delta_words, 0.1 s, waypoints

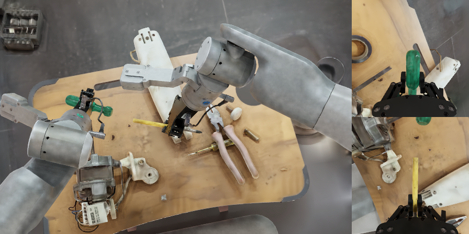R -16 884 246, -38 91 -16, 17 24 96, 6. L -184 880 290, -3 85 53, 25 -50 83, 22. Camera 991, 0 96 29, 100 0 0

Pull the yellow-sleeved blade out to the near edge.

R right 30 down 10 near 40 tipaway 2 ccw 3 tipright 1 close 6 L left 30 down 15 away 15 tipnear 8 cw 12 tipleft 6 close 22
